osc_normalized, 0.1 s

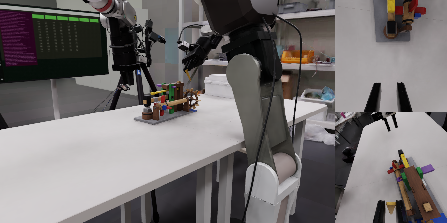R 268 -94 216, -15 79 -60, 93 -9 -34, 14. L 292 227 183, 2 -13 -99, -99 -12 0, 22. Camera -592 821 316, 72 -66 -24, -68 -74 0

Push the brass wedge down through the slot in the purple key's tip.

[0.013, 0.087, 0.002, 0.103, -0.154, 0.061, 1.00, 0.000, 0.000, 0.000, 0.000, 0.000, 0.000, 0.50]
